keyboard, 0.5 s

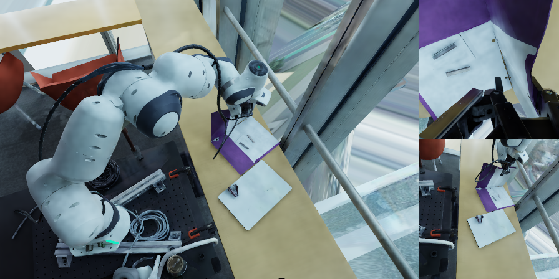R 150 904 694, -4 97 23, -33 -23 91, 34. Camera 1107, 0 86 51, 100 0 0

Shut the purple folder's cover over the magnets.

> d66 f72 s72 i23 q1 j5 z11
